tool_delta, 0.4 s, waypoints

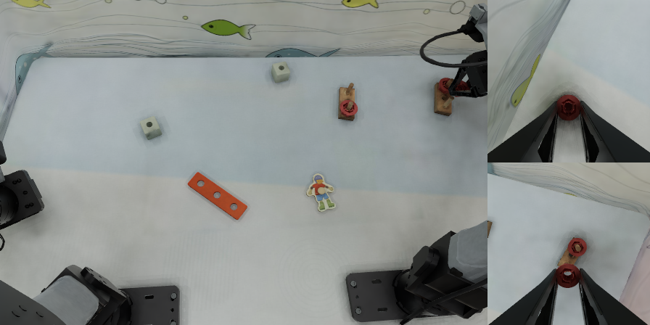R 414 505 375, -10 96 25, 95 2 30, 33. L -353 556 173, -20 89 40, 89 0 46, 33. Camera 574, 3 92 40, 100 -3 0

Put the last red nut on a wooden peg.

R496497503498497498490 L513522473501501500492
